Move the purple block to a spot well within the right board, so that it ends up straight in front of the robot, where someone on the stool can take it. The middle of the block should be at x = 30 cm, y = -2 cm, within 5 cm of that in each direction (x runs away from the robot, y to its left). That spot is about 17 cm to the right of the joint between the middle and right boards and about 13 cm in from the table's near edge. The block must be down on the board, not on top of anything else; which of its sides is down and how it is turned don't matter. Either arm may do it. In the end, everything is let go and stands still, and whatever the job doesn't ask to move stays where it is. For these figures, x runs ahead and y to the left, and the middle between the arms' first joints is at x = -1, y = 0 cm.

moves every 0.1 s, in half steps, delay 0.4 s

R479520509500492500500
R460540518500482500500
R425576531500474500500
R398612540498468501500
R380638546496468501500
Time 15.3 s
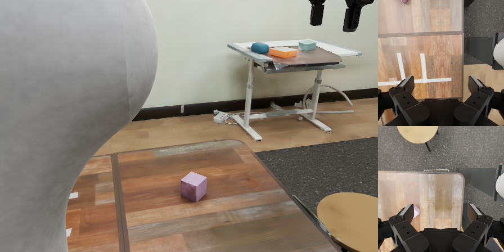C524 R568520404502600499528498404085e597432291 L448520370500600497523497403085e477432258

R373650546491468502500
R375654549491468502500
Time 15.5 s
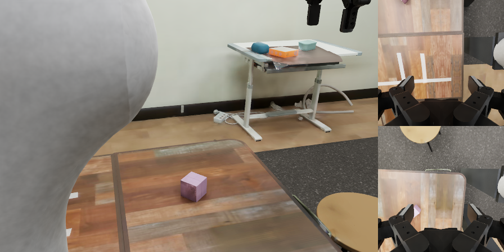C524 R566521405502600500532500405085e597431292 L448520370500600497523497403085e477432258

R376650551491468504500
R377644555491470504500
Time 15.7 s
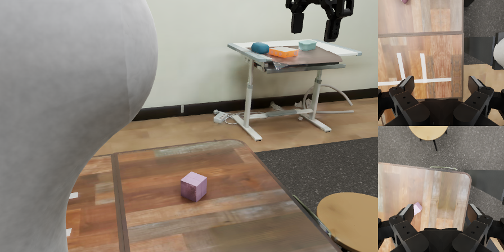C524 R559527408503600503539501408085e596429298 L448520370500600497523497403085e477432258

R376642557493470504500
R379646556493470502500
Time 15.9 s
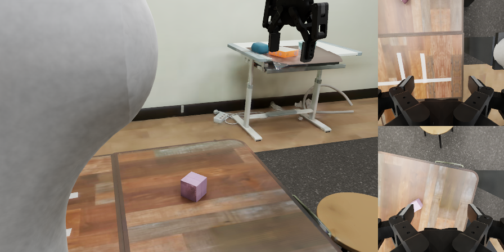C524 R550537411503600503546501411085e592426309 L448520370500600497523497403085e477432258

R383650555493468502500
R390656555496468501500
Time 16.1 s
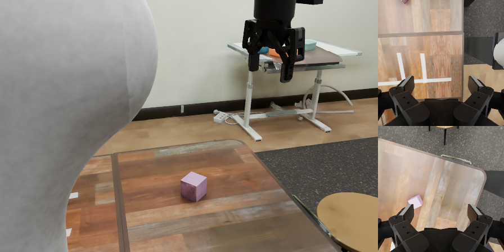C524 R542547414503600502553501415085e587425321 L448520370500600497523497403085e477432258

R396660554498466499500
R405666553499466498500
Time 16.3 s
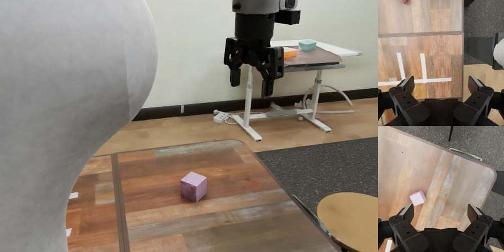C524 R534556417502600502559500419085e581425334 L448520370500600497523497403085e477432258

R410672548498466499500
R428662543498466499500
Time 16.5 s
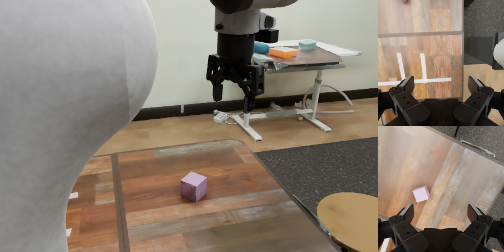C524 R525566420500600500565500424085e575429345 L448520370500600497523497403085e477432258

R446652537500466500500
R469618531501476498500
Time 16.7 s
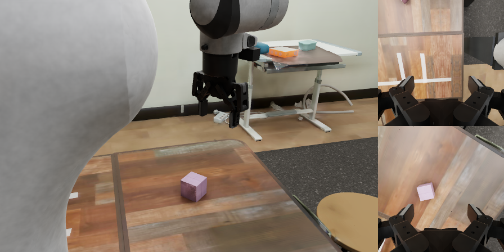C524 R518577423500600500570500429085e569434356 L448520370500600497523497403085e477432258

R485586525502484499500
R493550519502490499500
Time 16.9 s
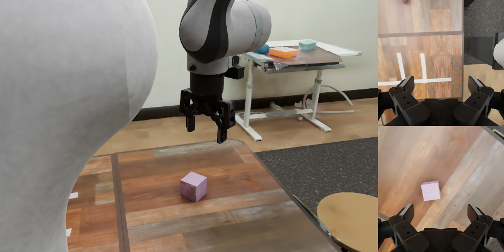C524 R512588425500600499576500435085e563441366 L448520370500600497523497403085e477432258

R498522516504492499500
R499508512505494497500
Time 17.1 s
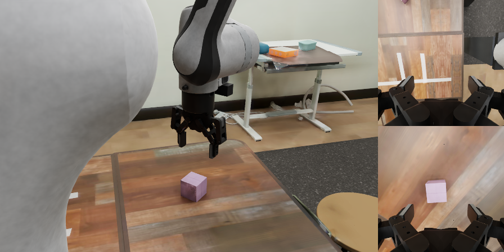C524 R508598427500600499580499440085e558448373 L448520370500600497523497403085e477432258

R499504510505494497500
R502506507503496497500
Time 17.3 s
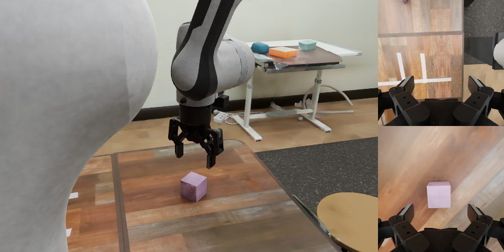C524 R507605428500600498582499443085e556453377 L448520370500600497523497403085e477432258

R503506505
R503506505
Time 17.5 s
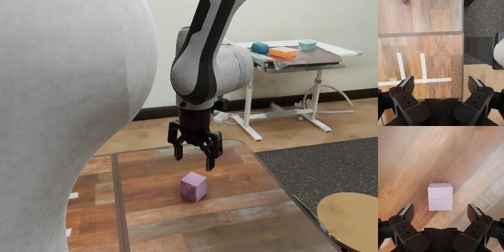C524 R506606428500600498582499443085e555454378 L448520370500600497523497403085e477432258

R501506504
R499506502
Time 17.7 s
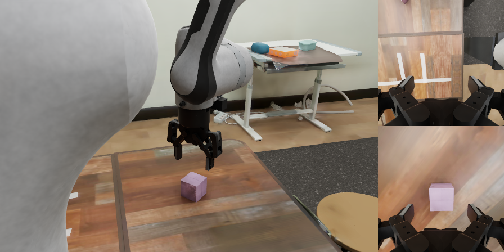C524 R506606429500600499583499444085e555454378 L448520370500600497523497403085e477432258

R499506502
R498506499
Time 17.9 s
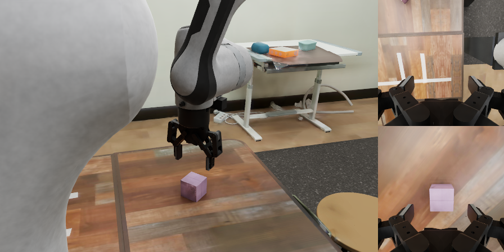C524 R506606429500600499583499444085e554454378 L448520370500600497523497403085e477432258

R498504499
hold
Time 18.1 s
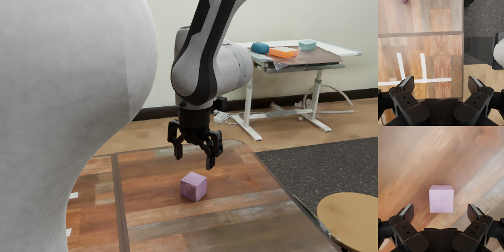C524 R506606430501600500584499445085e554454378 L448520370500600497523497403085e477432258

hold
hold
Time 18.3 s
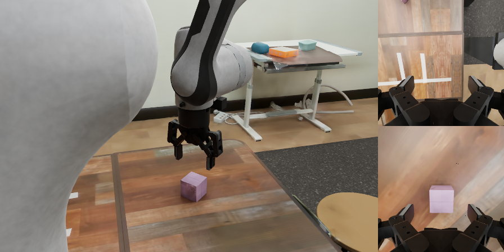C524 R506606430501600500584499445085e554455378 L448520370500600497523497403085e477432258

hold
hold
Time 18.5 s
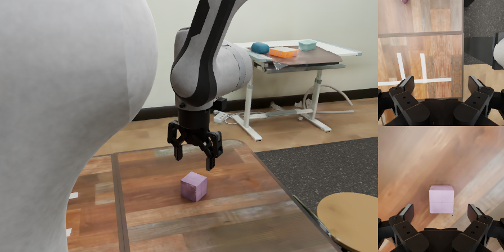C524 R506607430501600500584499445085e554455378 L448520370500600497523497403085e477432258

R498528491
R495554486
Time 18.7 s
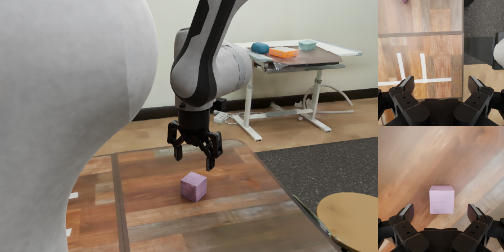C524 R506607430501600500583499445085e554455378 L448520370500600497523497403085e477432258

R495558486
R496568491
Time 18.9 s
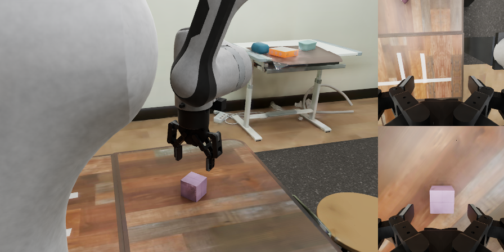C524 R506607430501600500583499445085e554455378 L448520370500600497523497403085e477432258

R497566497
R496558505
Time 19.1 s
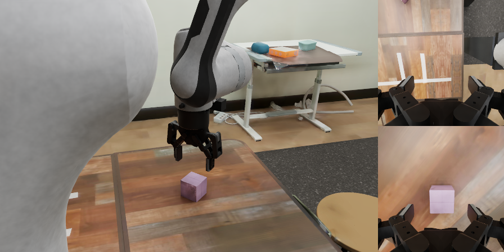C524 R506608429501600500583499445085e553456378 L448520370500600497523497403085e477432258

R498550508
R498538508
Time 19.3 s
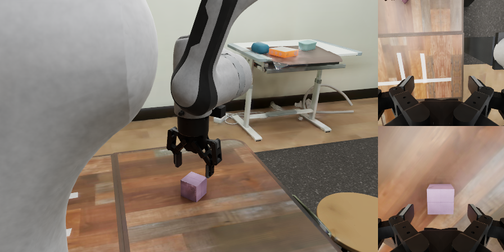C524 R506612428501600499583499445085e552458380 L448520370500600497523497403085e477432258

R498530508
R498524508
